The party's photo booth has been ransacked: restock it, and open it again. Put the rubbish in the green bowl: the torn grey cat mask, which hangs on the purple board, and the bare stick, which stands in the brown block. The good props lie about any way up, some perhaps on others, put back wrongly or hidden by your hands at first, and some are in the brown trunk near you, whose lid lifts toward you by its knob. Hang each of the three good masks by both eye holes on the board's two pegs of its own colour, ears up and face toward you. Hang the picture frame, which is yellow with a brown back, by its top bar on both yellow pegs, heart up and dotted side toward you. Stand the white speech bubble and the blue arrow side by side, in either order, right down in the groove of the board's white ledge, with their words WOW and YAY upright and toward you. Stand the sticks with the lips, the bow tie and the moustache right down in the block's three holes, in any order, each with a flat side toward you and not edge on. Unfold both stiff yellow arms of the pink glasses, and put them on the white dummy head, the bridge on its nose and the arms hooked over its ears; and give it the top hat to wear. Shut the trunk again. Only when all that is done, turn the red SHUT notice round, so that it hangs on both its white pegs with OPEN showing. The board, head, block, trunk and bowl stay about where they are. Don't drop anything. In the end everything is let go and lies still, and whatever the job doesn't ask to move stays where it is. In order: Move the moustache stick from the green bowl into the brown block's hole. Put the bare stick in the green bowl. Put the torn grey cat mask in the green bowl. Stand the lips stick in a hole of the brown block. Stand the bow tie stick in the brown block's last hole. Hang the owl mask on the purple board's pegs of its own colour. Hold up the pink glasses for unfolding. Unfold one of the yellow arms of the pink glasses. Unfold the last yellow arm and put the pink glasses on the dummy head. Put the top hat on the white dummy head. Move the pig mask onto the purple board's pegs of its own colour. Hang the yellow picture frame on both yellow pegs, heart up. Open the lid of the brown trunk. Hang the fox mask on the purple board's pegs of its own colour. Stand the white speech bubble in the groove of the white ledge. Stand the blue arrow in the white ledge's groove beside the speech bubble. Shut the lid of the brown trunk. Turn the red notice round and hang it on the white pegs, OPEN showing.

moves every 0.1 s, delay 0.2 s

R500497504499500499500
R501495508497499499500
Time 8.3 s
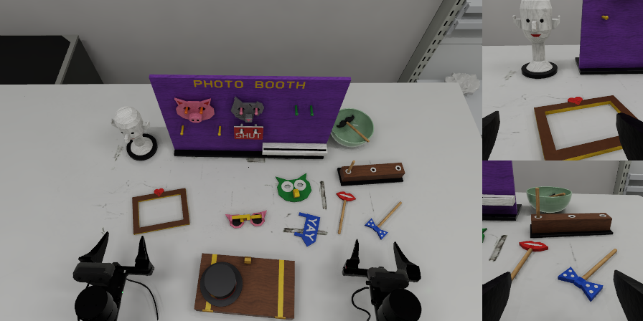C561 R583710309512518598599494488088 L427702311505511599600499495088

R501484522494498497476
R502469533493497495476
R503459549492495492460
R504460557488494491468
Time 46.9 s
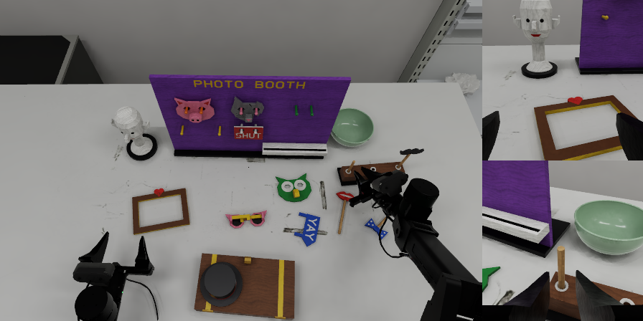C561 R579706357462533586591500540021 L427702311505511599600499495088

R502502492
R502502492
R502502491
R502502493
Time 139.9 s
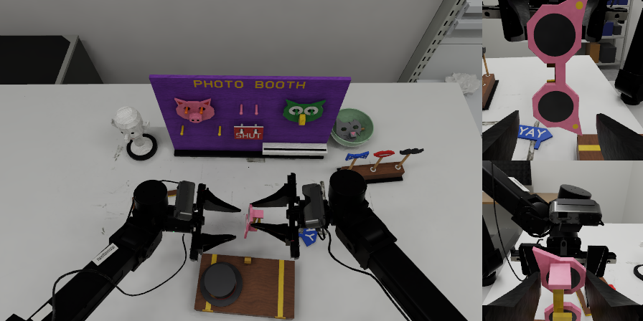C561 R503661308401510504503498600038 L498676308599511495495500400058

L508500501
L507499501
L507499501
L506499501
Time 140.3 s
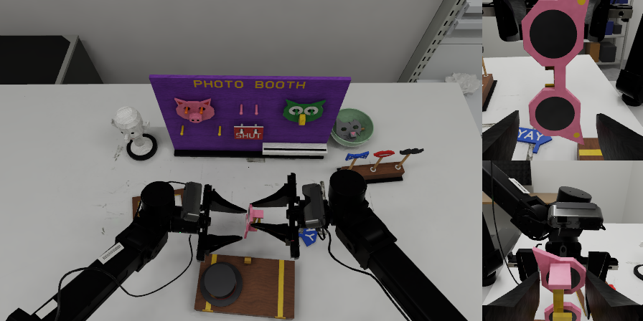C561 R503661308401510504503498600038 L502676308599511495495500400058

L505499502
L504500502
L503500501501499500460
L501499501501499500460
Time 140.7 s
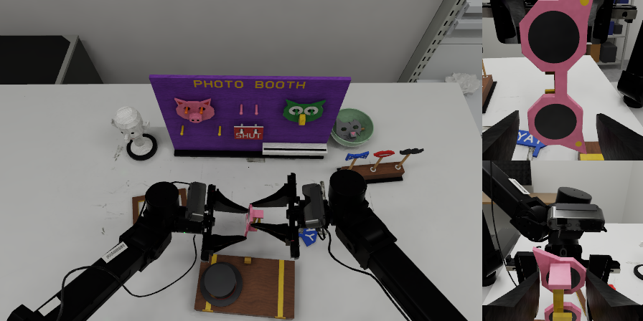C561 R503661308401510504503498600038 L503676308599511495495500400058

L500499501500500500460
L500499501500500500463
L500499500500500500463
L500499501500500500463
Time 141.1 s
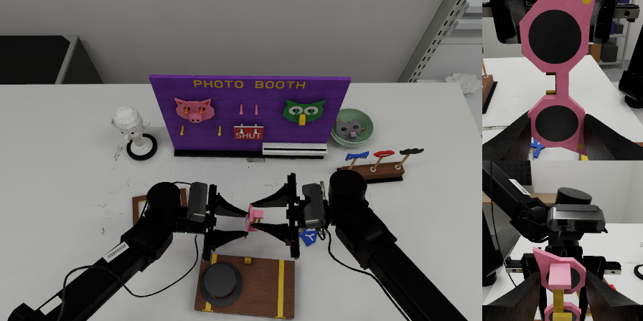C561 R503661308401510504503498600038 L504676308599512495495501400038

hold
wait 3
R500500499500499499517
R500500499500499499517
R510500499499499500515
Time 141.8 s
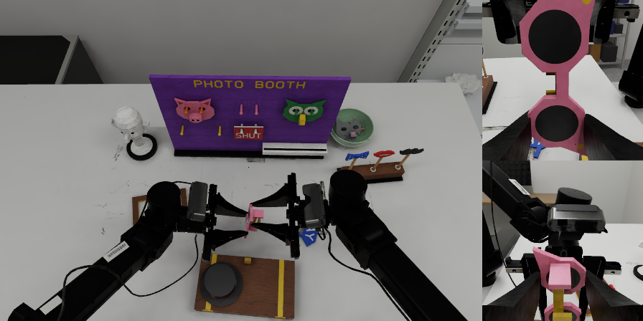C561 R503661308401510504504498600038 L504676308599512495495501400038

R519498500
R525497499
R525499497
R515501497
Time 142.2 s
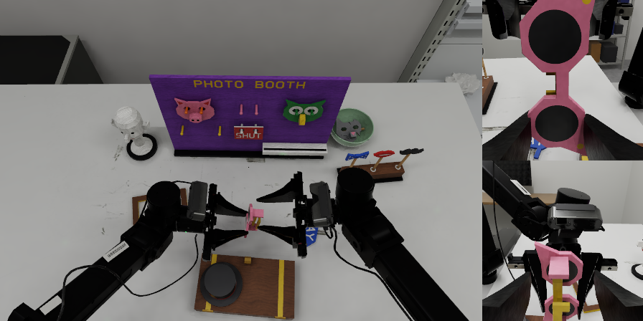C561 R508660308401510504503497600053 L504676308599511495495501400038

R506502498
R501501499
hold
hold
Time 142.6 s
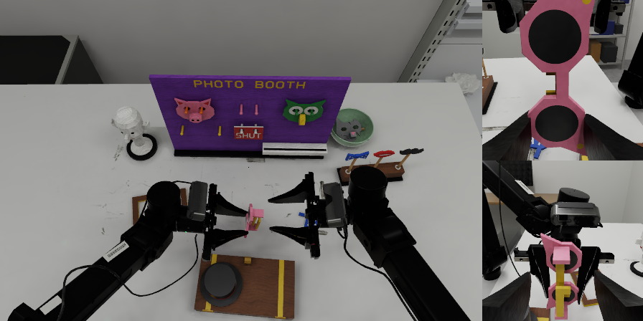C561 R513660308401510503503498600053 L504676308599512495495501400038

R501499498499500502490 L492491498500500497490
R502497496499500504490 L485481496500500493490
R497494495499500507480 L481472494500500491490
R492492495498500508485 L481468493501501490490
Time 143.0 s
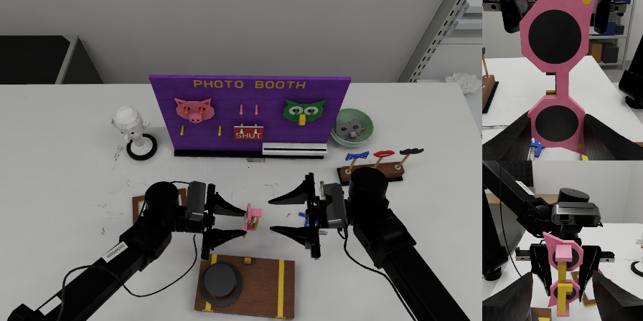C561 R513660307400509503503498600048 L502675308599510496496500400038

R488493497499500506492 L488479495500501494490
R488495500499501503500 L496490496500502497490
R492498501 L500497497
R496501502 L500498498
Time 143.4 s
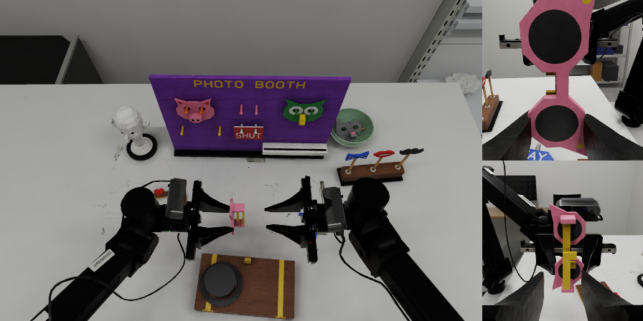C561 R510658305400501502502499600031 L497667307600500496496500400038

R499500502
hold
hold
R495500502
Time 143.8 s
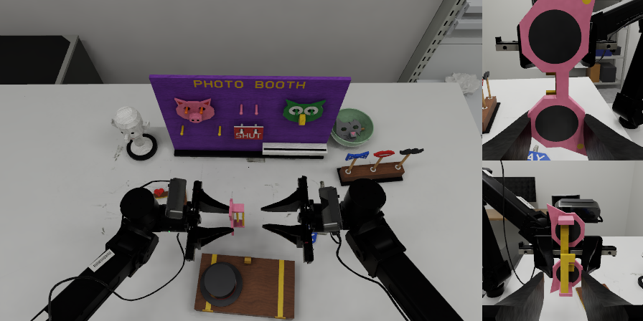C561 R509658305400500502502500600031 L497666307600500496496500400038

R492501502
R488500503
R487498503
R487497503
R492496502
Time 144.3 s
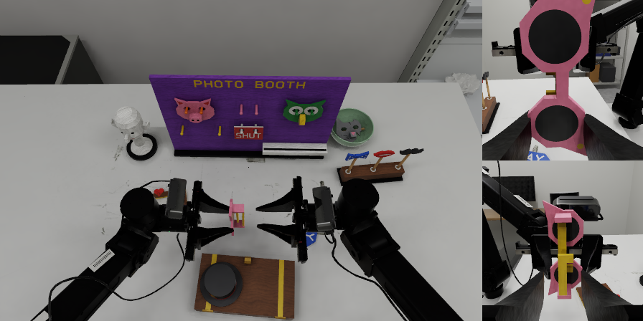C561 R506659306400501502502501600031 L497666306600500495495500400038

R493497502
R493497502
R492497502
R492496502
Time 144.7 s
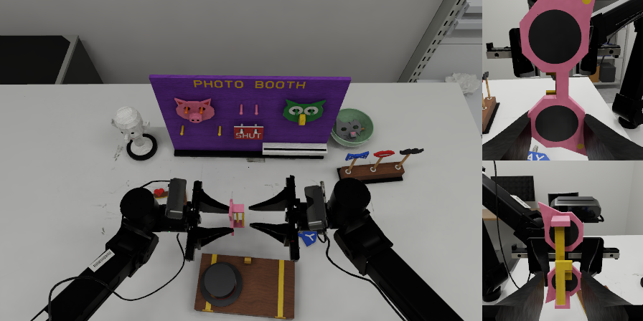C561 R502659306400501502502501600031 L497666306600500495495500400038

R493496501
R494497501
R497497501501501501495
R499497501501501501495
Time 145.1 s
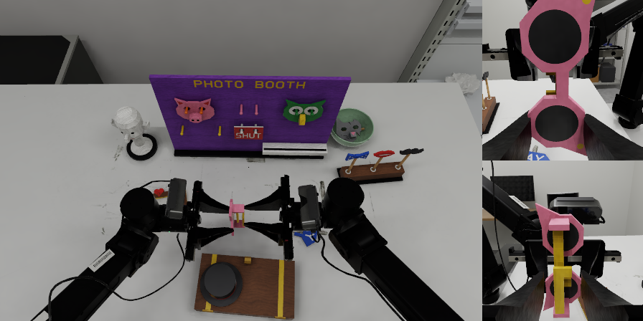C561 R500659307400501502502501600031 L497666306600500495495500400038

R500497501501501500495
R500498500500501500495
R500498500500500500495
R500498500501500500495
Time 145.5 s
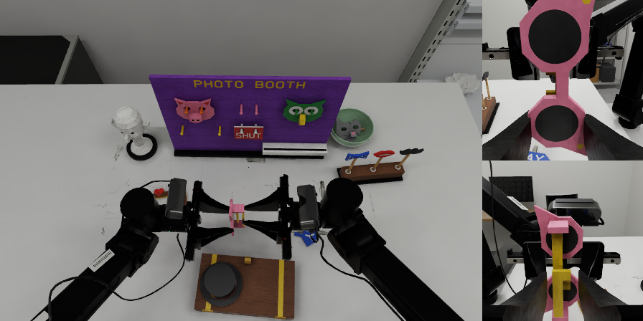C561 R499659307400501503503501600024 L497666306600500495495500400038

R500499500501500500495
R499500500500500500495
R500500500500500500495
R500500501500500500495
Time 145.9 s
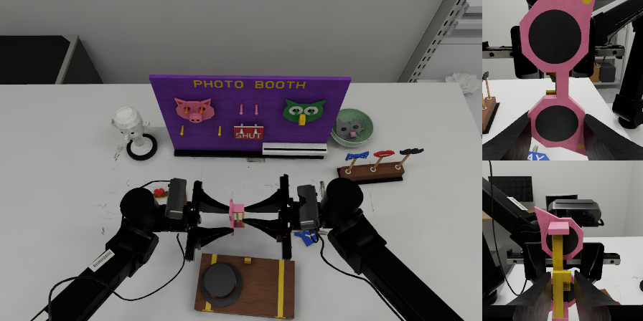C561 R499658307400501503503500600018 L497666306600500495495500400038

R500500501500500500495
R500500501500500500495
R500500501500500500508
hold
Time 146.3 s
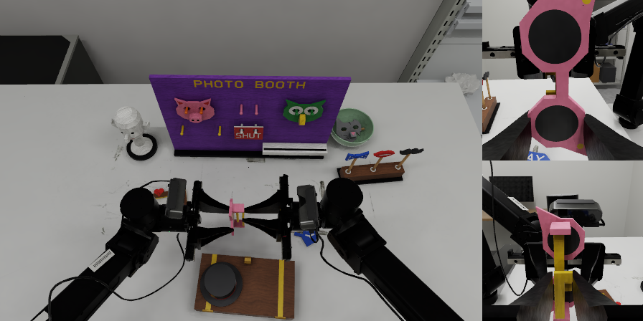C561 R499658307400501503503500600015 L497666307600500496496500400038

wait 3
R503500500
R506501500
R513504500
R518506500
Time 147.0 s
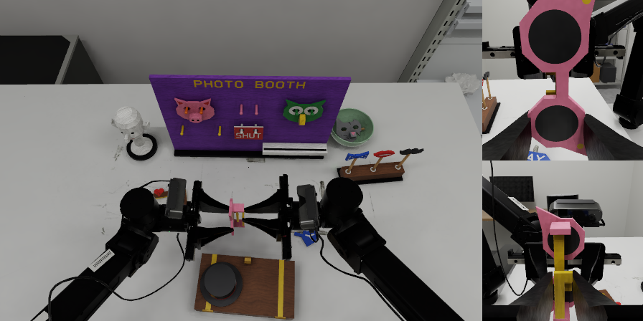C561 R499658307400501503503500600016 L497666307600500496496500400038

R520512500
R520516500
R517520500
R515523500
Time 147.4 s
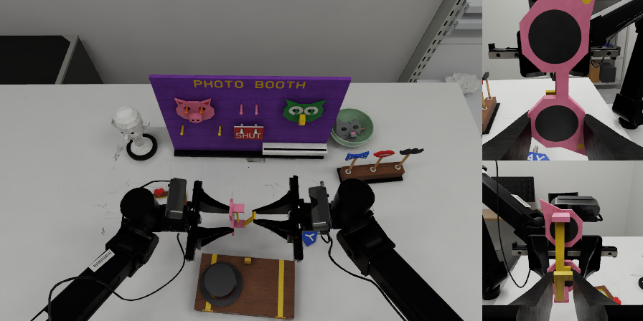C561 R505660306400500502502500600016 L497666306600500495495500400038

R510524500
R507524501
R503519501
R502516500
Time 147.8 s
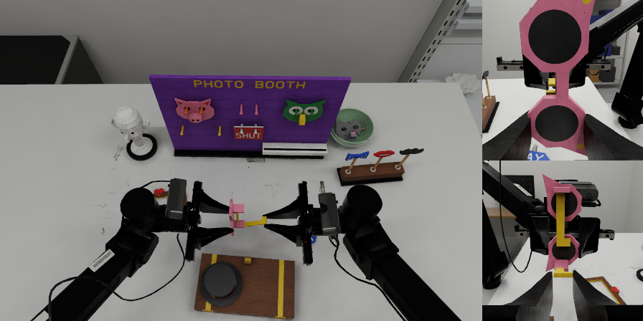C561 R510667306400500503503499600016 L497667306600500495495499400038

R501511500
R500508500
R500505500498501499514
R500505500498501499515
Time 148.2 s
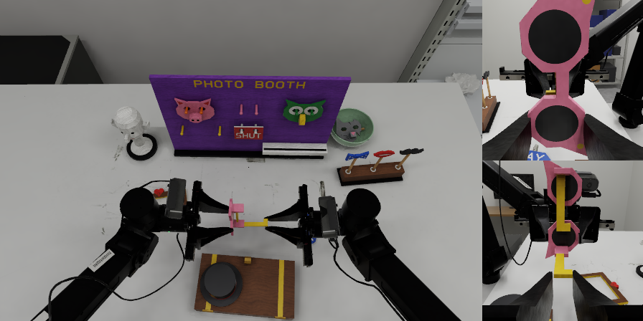C561 R511670306400500503503498600016 L497666307600500496496500400038

R500505499498501499510
R500504498 L500502503
R500503498 L500502503
L499502502
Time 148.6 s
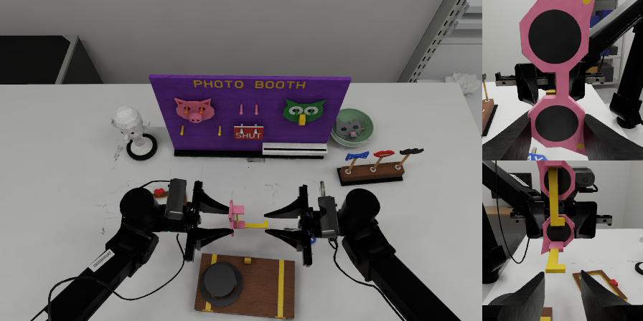C561 R511671307400501504504500600029 L497666306600500494494501400038

L499502501
R497497499 L500502501
R493495500
R486488501
